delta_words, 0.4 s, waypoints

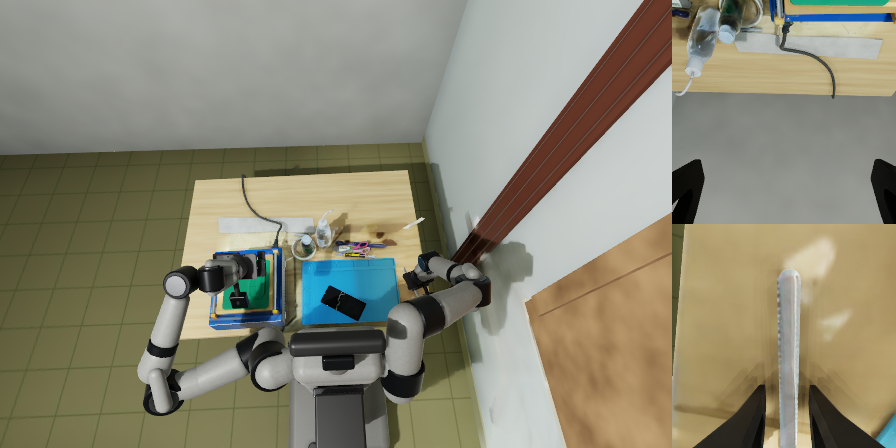R 311 1368 452, 0 100 0, -94 0 -34, 23. L -251 937 384, 3 82 57, -100 5 -3, 89. Camera 1382, 0 88 47, 100 0 0

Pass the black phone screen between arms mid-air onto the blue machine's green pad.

R left 31 up 37 near 9 ccw 1 open 40
